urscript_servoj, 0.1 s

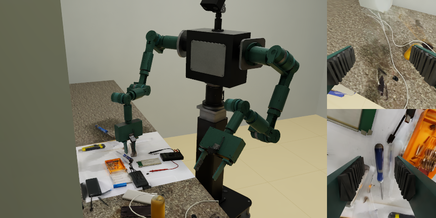R joints -60 95 87 -66 -1 96 -64, 487 -178 70, -1 1 -100, 99 -11 -1, 41. L joints 58 79 -88 -97 0 84 -16, 618 459 265, 73 -1 -68, 0 -100 1, 80. Torso joints 45. Base. Camera 1438 1087 886, -65 -68 -34, -72 69 0
servoj([-1.0468, 1.6533, 1.5252, -1.1553, -0.0253, 1.6809, -1.1184]) # right
rq_move(124) # right
servoj([1.0062, 1.3848, -1.5331, -1.7014, 0.0010, 1.4642, -0.2849]) # left
rq_move(0) # left
set_torso([0.045])
set_base([0.000, 0.000, 0.0000])

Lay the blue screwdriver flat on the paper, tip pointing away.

servoj([-1.0482, 1.6510, 1.5252, -1.1246, -0.0251, 1.6484, -1.1268]) # right
rq_move(122) # right
set_base([0.000, 0.000, -0.0004])
